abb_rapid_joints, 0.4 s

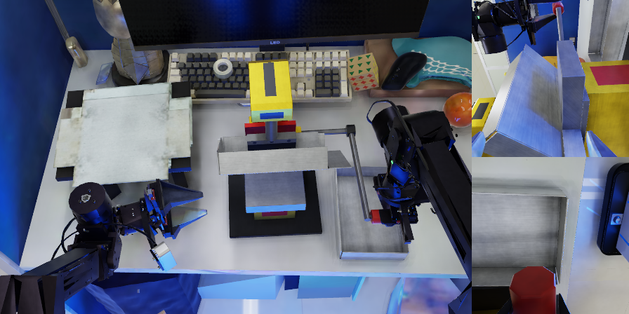R joints 12 121 118 -88 -1 100, 395 -221 138, -6 0 -100, -100 -1 6, 24. L joints -3 115 59 53 79 96, 418 118 174, 16 -99 0, 2 0 -100, 70. Camera 3 3 1011, 52 5 -85, -2 -100 -7
T_ROB_R: MoveAbsJ [11.6,121.1,118.0,-88.0,-1.2,99.9], vmax, fine, tool0;
T_ROB_R: g_MoveTo 23.9;
T_ROB_L: MoveAbsJ [-2.7,115.1,58.8,52.8,78.7,96.5], vmax, fine, tool0;
T_ROB_L: g_MoveTo 70.0;

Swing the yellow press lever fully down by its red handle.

T_ROB_R: MoveAbsJ [11.9,117.7,134.4,-90.3,2.2,100.0], vmax, fine, tool0;
T_ROB_R: g_MoveTo 0.0;
T_ROB_L: MoveAbsJ [-2.6,115.3,58.2,53.4,77.8,95.9], vmax, fine, tool0;
T_ROB_L: g_MoveTo 70.4;
